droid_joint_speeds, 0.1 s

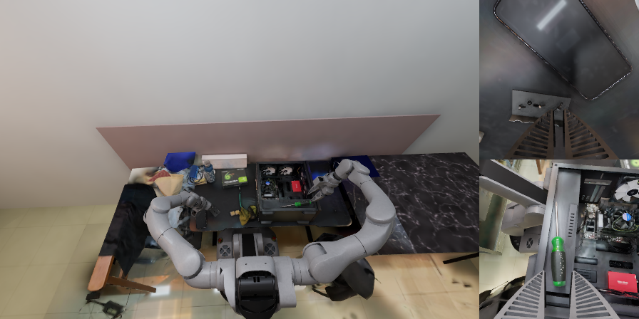R joints 52 -69 -159 -77 39 16 74, 456 -410 292, -3 35 -94, 100 8 0, 38. L joints -14 49 148 -89 84 -19 3, 532 277 27, 28 -21 -94, 60 80 0, 13. Camera -103 38 1414, 62 0 -78, -3 -100 -2

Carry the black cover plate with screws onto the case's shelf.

[0.00, 0.00, 0.00, 0.00, 0.00, 0.00, 0.00, 0.67, 0.00, 0.00, 0.00, 0.00, 0.00, 0.00, 0.00, 0.83]
